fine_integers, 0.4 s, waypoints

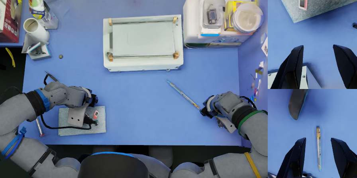R 201 -259 71, 2 3 -100, -70 72 1, 37. L 222 146 87, 9 -3 -100, 25 97 -1, 41. Camera 126 -28 852, 17 3 -98, 3 -100 -2
20089,-25851,7145,-11705,28808,304,3664,22186,14550,8730,3825,30210,-308,4086

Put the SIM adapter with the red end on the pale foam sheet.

20034,-25843,7177,-11684,28798,271,3698,22384,14390,8930,3796,30205,-395,4104
